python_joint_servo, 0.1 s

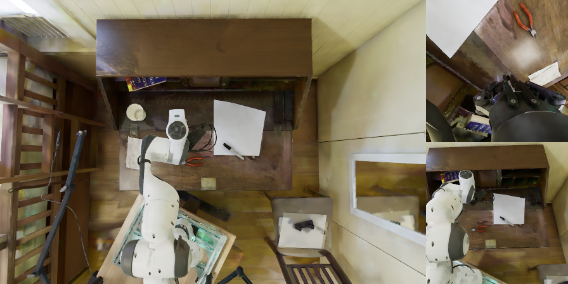R joints 24 3 -1 -131 11 139 -59, 489 240 158, 3 15 -99, -97 24 1, 13. Camera 470 34 1458, 3 2 -100, 45 -89 0
arm.servo_j([0.426, 0.044, -0.009, -2.282, 0.188, 2.431, -1.029])
arm.gripper.move(0.013)

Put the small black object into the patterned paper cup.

arm.servo_j([0.504, 0.105, 0.060, -2.194, 0.151, 2.436, -0.837])
arm.gripper.move(0.000)
